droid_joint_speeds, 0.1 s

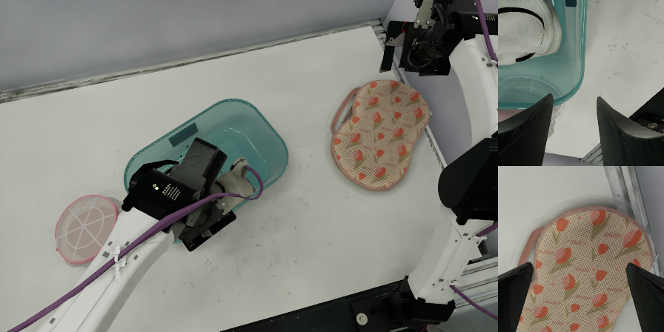R joints -17 130 124 -54 1 2, 507 -471 144, 48 -19 -86, -35 -94 0, 91. L joints -42 107 94 -71 4 27, 263 82 138, 5 -12 -99, -93 -37 0, 46. Camera 141 -3 792, 32 -8 -94, -25 -97 0

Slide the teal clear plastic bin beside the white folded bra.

[-0.02, 0.66, 0.80, -0.12, -0.01, -0.02, 0.00, -0.11, -0.01, -0.69, 0.72, -0.03, -0.34, 0.50]
